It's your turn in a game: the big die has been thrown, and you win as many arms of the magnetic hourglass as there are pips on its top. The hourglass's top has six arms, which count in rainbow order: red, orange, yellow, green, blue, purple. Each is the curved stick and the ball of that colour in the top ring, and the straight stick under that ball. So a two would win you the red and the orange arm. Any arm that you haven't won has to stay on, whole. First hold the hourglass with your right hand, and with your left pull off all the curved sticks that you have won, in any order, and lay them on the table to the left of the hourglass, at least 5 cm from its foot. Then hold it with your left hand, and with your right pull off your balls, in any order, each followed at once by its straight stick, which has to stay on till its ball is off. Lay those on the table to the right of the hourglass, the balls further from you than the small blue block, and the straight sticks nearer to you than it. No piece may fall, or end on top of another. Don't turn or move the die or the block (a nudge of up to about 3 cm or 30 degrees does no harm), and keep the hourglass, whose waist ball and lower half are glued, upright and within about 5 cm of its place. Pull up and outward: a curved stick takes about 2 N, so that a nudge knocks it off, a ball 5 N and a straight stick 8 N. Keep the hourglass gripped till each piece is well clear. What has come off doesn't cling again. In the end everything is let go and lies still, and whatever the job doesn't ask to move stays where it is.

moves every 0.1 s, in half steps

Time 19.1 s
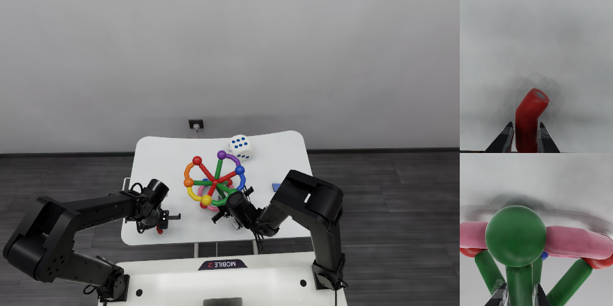C557 R491718345453558567422509438017 L437726318499599511600501504016

L500540502
L500524504
L498514500
L498508498500500502515
L498506496500500502515
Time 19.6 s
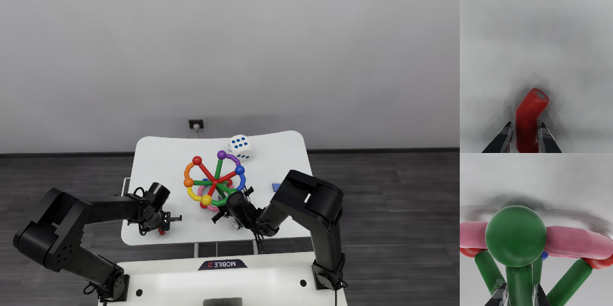C557 R491718345453558567422509438017 L438730319499599512600500505023

L498504498500500502512
L498502498
L496502498
L496502498
L498502496
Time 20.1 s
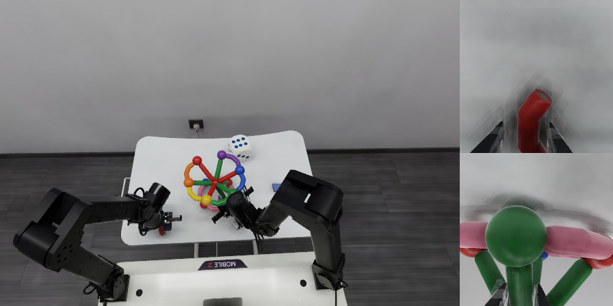C557 R491718345453558567422509438017 L438730319499599513600500505029

L498502496
hold
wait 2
L500486500
L500470500
L505434516
